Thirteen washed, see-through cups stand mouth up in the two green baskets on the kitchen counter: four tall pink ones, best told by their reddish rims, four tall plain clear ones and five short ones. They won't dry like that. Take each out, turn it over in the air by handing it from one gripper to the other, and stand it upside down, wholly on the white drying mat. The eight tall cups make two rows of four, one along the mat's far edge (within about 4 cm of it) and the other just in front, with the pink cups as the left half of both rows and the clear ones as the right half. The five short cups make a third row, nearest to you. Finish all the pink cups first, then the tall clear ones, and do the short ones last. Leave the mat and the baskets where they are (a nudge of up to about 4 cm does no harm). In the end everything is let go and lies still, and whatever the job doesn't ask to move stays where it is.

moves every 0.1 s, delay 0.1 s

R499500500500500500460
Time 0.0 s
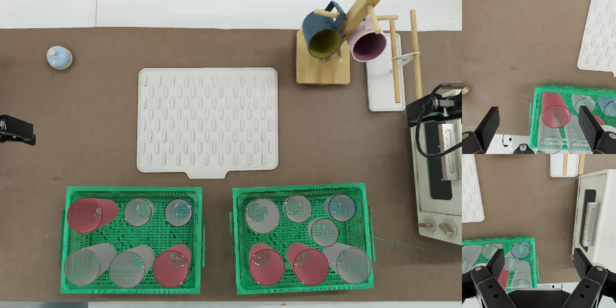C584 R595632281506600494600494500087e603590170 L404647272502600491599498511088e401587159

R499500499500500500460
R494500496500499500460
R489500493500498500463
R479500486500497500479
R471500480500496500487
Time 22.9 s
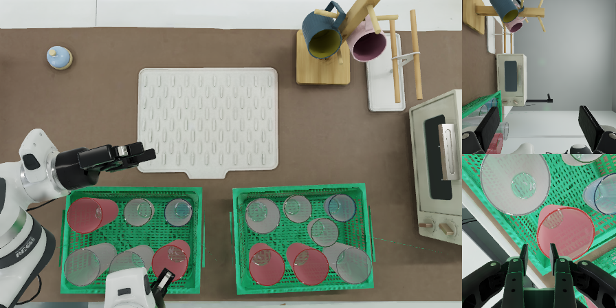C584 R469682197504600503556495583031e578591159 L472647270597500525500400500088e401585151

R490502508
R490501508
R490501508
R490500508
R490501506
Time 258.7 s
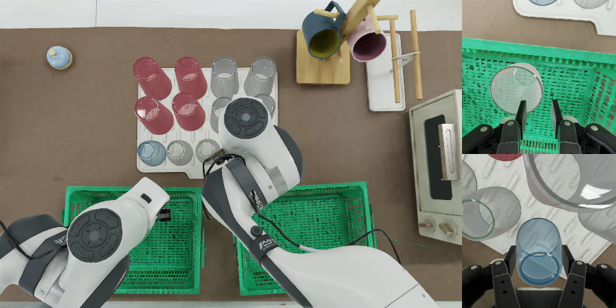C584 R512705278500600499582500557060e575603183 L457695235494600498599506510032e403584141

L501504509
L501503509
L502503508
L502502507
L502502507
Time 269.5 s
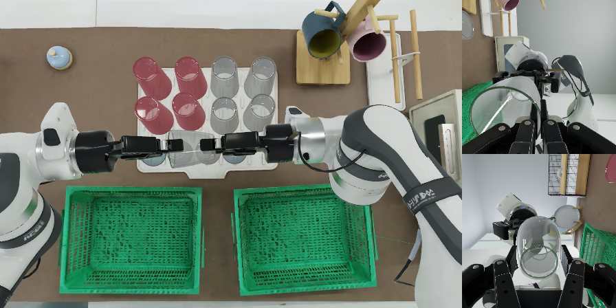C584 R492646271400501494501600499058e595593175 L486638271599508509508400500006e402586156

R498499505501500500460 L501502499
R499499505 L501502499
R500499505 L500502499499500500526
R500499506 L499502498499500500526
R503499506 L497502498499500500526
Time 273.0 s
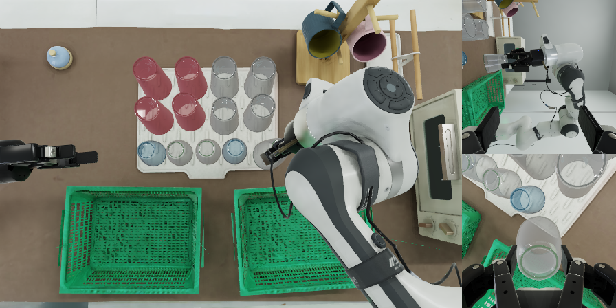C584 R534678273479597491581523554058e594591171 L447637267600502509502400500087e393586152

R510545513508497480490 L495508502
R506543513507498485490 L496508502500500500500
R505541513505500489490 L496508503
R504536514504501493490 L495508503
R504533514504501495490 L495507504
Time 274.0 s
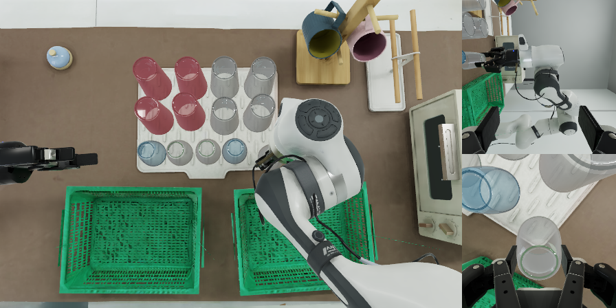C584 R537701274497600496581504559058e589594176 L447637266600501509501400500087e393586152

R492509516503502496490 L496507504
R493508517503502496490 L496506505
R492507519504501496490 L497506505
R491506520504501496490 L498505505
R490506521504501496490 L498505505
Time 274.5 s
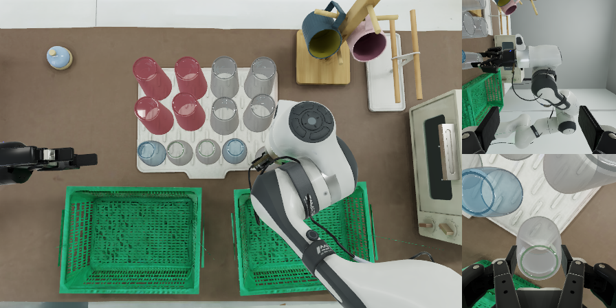C584 R535703273497600496581504559058e589595177 L446637266600500509500400500087e393586153

R491505521503501497490 L498504505
R492504521503502497490 L498504505
R494504520503502497490 L498504505
R495503519503502497490 L498505505
R495503518503501496490 L498505505
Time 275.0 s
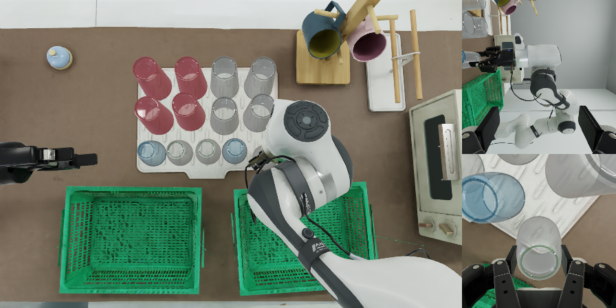C584 R533704274497600496581504559058e588595178 L446637266600500509500400500087e393586153

R495503518503501496490 L498504504
R495503518503501496490 L499503504
R496503518503501496490 L499503504
R497503518503502496490 L499503504
R497502517503502496490 L499503504
R497502517503502496490 L499503504
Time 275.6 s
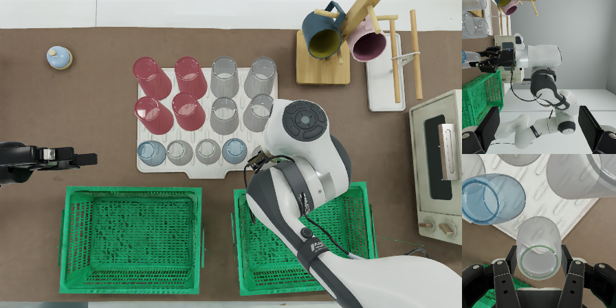C584 R533704274497600496581504559058e588596178 L446638266600500509500400500087e394586154

R497502517503501496490 L499503504
R497502517503501496490 L499502503
R497502517503501496490 L500501503
R497502517503501497490 L501500503
R497502517503501497490 L501499502
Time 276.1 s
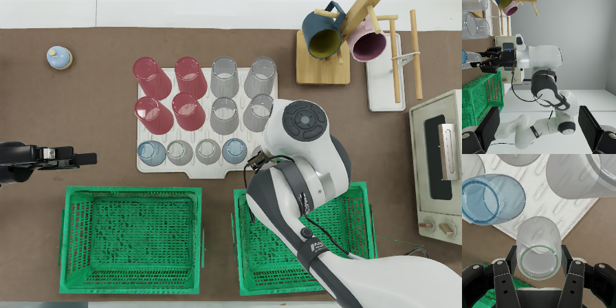C584 R533704274497600497581504558058e588596178 L445639267600500509500400501087e394586154

R497502517503501497490 L501499502
R497502517503501497490 L501499502
R497502517503501497490 L501499502
R497503516503501497490 L501499502
R497503512502501498490 L501499502
R498502507 L501499502
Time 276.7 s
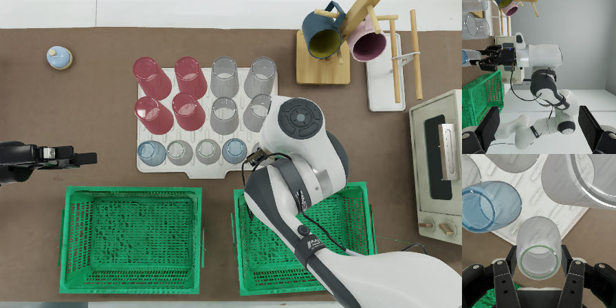C584 R532704277499600498581501558058e587597180 L445639267600500509500400501087e394586154

R500501504
R501499503
R501499502
R501499502
R501499502
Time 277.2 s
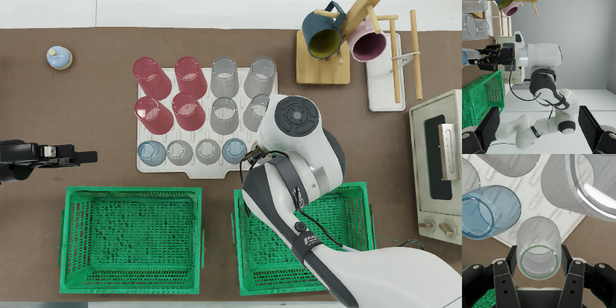C584 R532705278500600499582501558058e586597181 L446639267600500509500400500087e394586155

R501499502
R501499502
R501499502
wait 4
R497501500
R494501499
R494503499
R496504500
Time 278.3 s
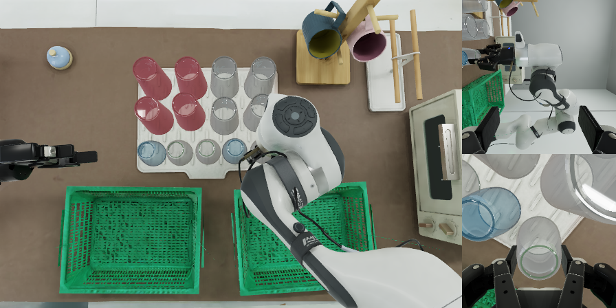C584 R531705278500600499582500558058e586598181 L446639267600500509500400500087e394586155

R498506501
R499506501
R500505501
R500504500
R500502500500500500514
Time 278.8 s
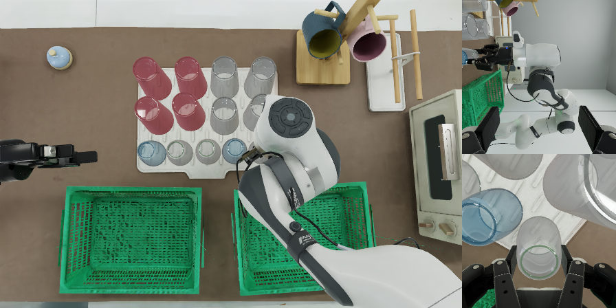C584 R530707278500600499582500558058e585598182 L446639267600500509500400501087e394586155

R500501500500500500512
R500501500500500500512
R500500500500500500507
R500495500
R500491500
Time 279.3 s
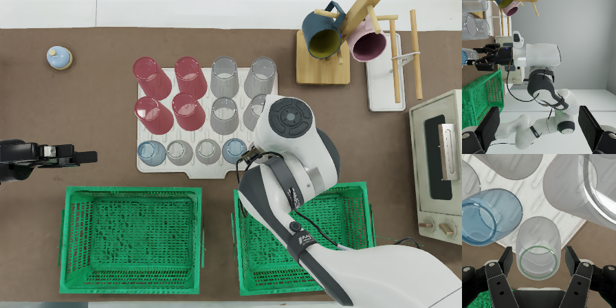C584 R530706278500600499582500558070e585598181 L446639267600500509500400501087e394586155

R501477499
R501465498
R505454494
R508448490
R519446481499500499517
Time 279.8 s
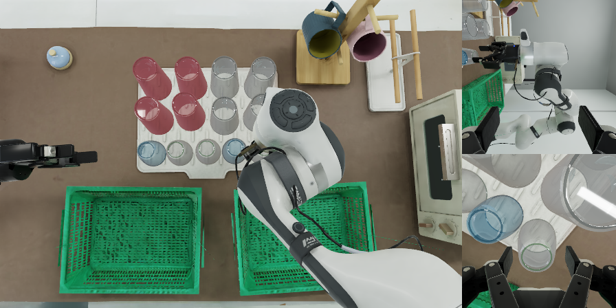C584 R529698281500600501582500557070e586597180 L446639267600500509500400501087e394586155

R529446474499500500517
R541447466498500500516
R550449459
R555453453498498501500
R556456449498497501500
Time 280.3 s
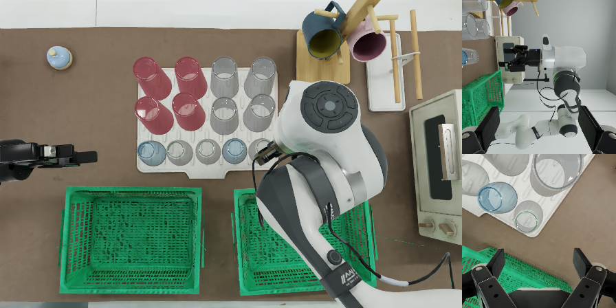C584 R540678276502600501583498555087e591591170 L446639267600500509500400501087e394586155

R555461446498497502500
R553465445498497503500
R548472448498497503500
R543479451497497503500
R535486456497497503500
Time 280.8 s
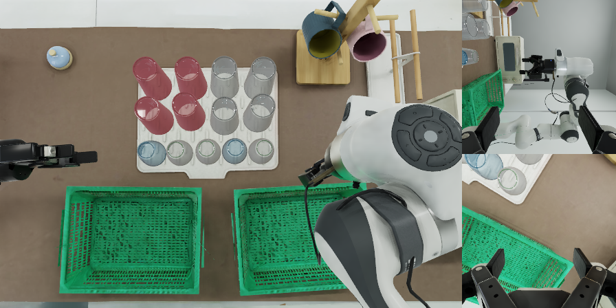C584 R559662265503600502583496556087e600585153 L446639267600500509500400501087e394586155

R529492461497497504500
R524496465498497504500
R520498468498497504500
R516499470498497503500
R512500473498497503500
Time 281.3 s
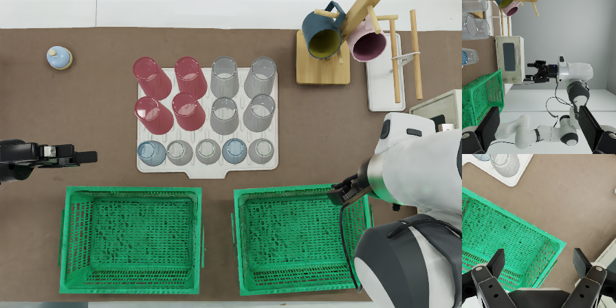C584 R570657257503600501583497555087e604584143 L446639267600500509500400501087e394586155

R510500475498497503500
R510501477498497503500
R510501477497497503500
R510501477498497503500
R509501478498497503500
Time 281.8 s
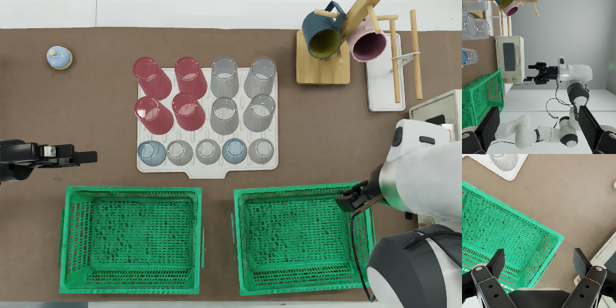C584 R573656255503600501583497555087e606584139 L446639267600500509500400501087e394586155

R508501478498497503500
R506501479498497503500
R505502480498497503500
R503502481498496503500
R503503482498496503500
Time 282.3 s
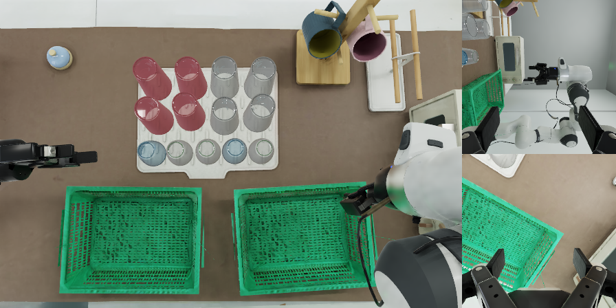C584 R575656253503600501583497555087e606584138 L446639267600500509500400501087e394586155

R502503482498497503500
R502503482498497503500
R502503482498497503500
R502503483498497503500
R502503483498497503500
R502503483498497503500
R502503483498497503500
R502503483498497503500
R501502484499498503500
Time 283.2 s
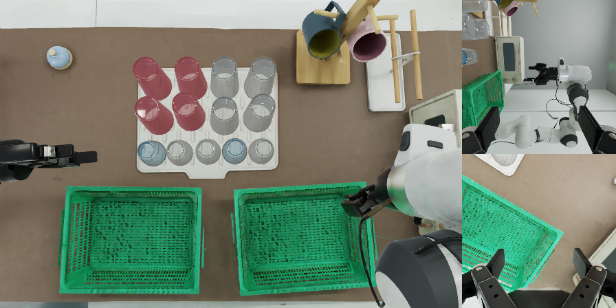C584 R575656252503600500583498556087e607584137 L446638267600500509500400500087e394586155

R500501488
R498500492
R497500496
R496500499
R496501500
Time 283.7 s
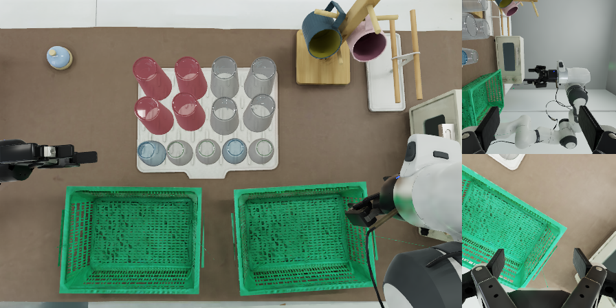C584 R576656249501600500582499557087e607584134 L446639267600500509500400501087e394586155

R496501501
R496501501
R496501501
R496501501
R496501501
R497501501
R498501501
R499500502
hold
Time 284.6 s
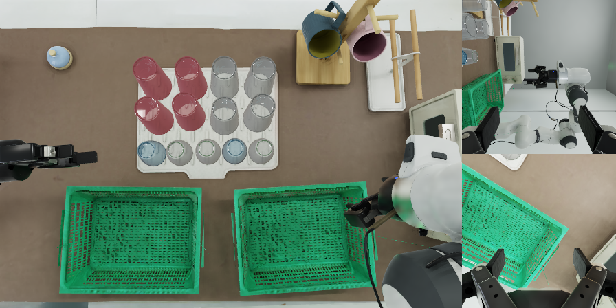C584 R576656248500600500582500557087e607584134 L446638267600500509500400501087e394586155

R499500502
R499500502
R499500502
R500500502
R500500502
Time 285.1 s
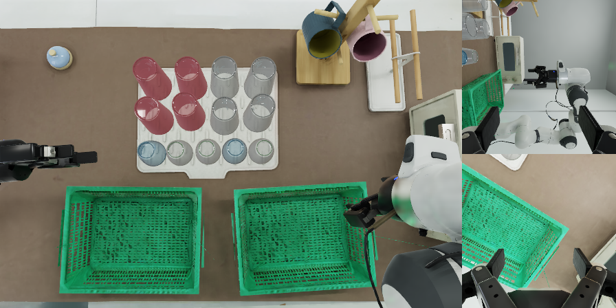C584 R576656248500600500582500557087e607584134 L446638267600500509500400501087e394586155

R500500502
R500500502
R499500502
R499500502
R499500502
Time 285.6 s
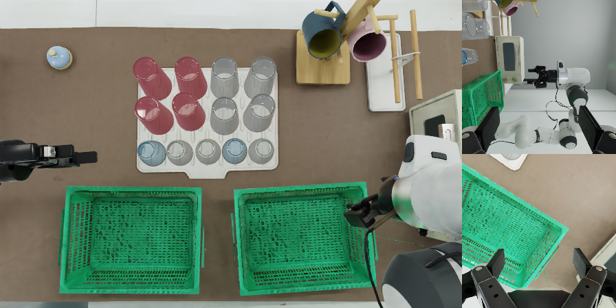C584 R576656248500600500582500557087e607584134 L446638267600500509500400501087e394586155

R499500502
R499500502
hold
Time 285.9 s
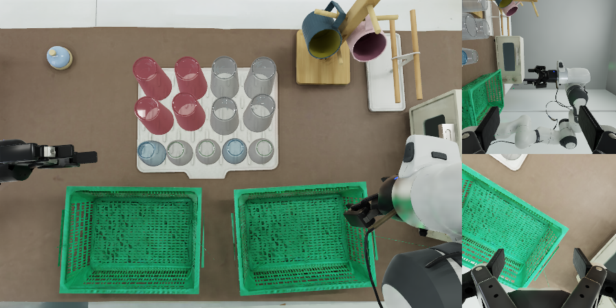C584 R576656249500600500582500557087e607584134 L446638267600500509500400501087e394586155

done
